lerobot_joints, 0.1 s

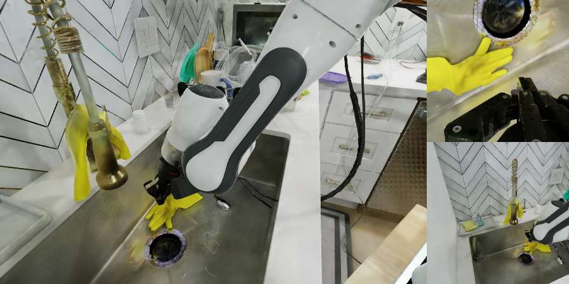R joints 31 28 6 -122 5 174 24, 528 409 148, 26 28 -92, -14 96 25, 0. Camera 85 534 618, 70 -47 -54, -56 -83 0
{"j1.pos": 31.5, "j2.pos": 28.3, "j3.pos": 5.9, "j4.pos": -121.7, "j5.pos": 5.4, "j6.pos": 173.6, "j7.pos": 24.1, "grip.pos": 0}

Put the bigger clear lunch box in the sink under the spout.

{"j1.pos": 30.9, "j2.pos": 25.5, "j3.pos": 6.3, "j4.pos": -124.8, "j5.pos": 6.4, "j6.pos": 171.8, "j7.pos": 24.8, "grip.pos": 0}
